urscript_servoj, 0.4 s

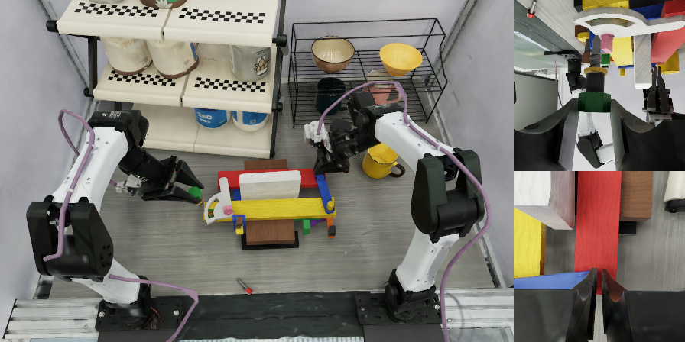R joints 10 103 78 -55 -47 -79, 332 -135 117, -2 76 -65, 100 5 2, 4. L joints -3 88 75 -85 34 -76, 225 169 195, -14 -56 -82, 97 -24 -1, 32. Camera -193 21 953, 53 0 -85, -2 -100 -1
servoj([0.1807, 1.7985, 1.3559, -0.9618, -0.8265, -1.3701]) # right
rq_move(244) # right
servoj([-0.0570, 1.5427, 1.3131, -1.4795, 0.5970, -1.3339]) # left
rq_move(176) # left

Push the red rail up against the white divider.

servoj([0.1086, 1.8413, 1.3792, -1.0395, -0.7427, -1.4577]) # right
rq_move(242) # right
servoj([-0.0570, 1.5427, 1.3131, -1.4772, 0.5970, -1.3339]) # left
rq_move(255) # left
